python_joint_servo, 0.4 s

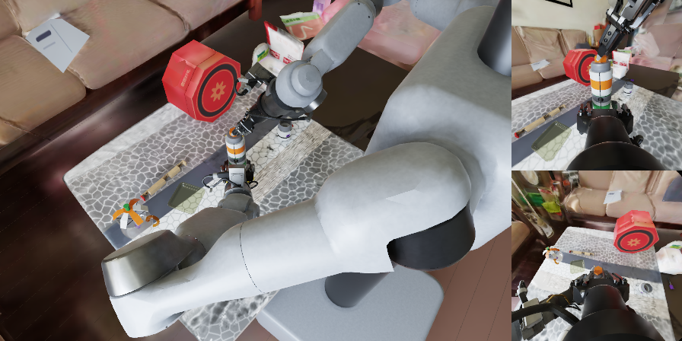R joints 16 58 -74 117 124 -1 74, 462 -17 291, 57 8 -82, 15 -99 0, 25. L joints 4 -49 87 -94 -64 -17 -20, 461 -14 155, 58 -67 -46, -75 -66 0, 56. Camera 28 449 992, 36 -46 -82, -79 -62 0
right.servo_j([0.286, 1.004, -1.295, 2.047, 2.163, -0.019, 1.289])
right.gripper.move(0.025)
left.servo_j([0.069, -0.859, 1.516, -1.646, -1.109, -0.299, -0.352])
left.gripper.move(0.056)

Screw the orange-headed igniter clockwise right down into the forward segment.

right.servo_j([0.319, 1.007, -1.330, 2.063, 2.183, 0.015, 1.279])
right.gripper.move(0.054)
left.servo_j([0.069, -0.859, 1.516, -1.648, -1.109, -0.299, -0.350])
left.gripper.move(0.015)
